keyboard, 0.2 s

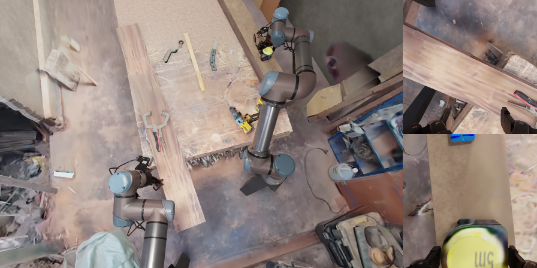R 436 1259 1051, 0 100 0, -97 0 -23, 88. L -216 1103 194, 23 94 25, -72 0 70, 67. Camera 1397, 0 94 35, 100 0 0

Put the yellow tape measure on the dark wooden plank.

R> r3 L> x1
